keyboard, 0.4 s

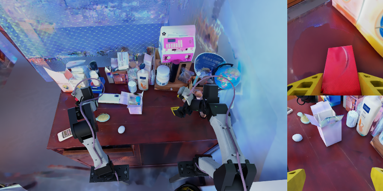R 161 737 396, -75 52 41, 49 1 87, 79. L -427 944 527, -65 61 44, 56 0 83, 40. Camera 974, -1 86 51, 100 1 0

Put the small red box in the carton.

L> d45 r67 s3 i1 q2 l16 x40
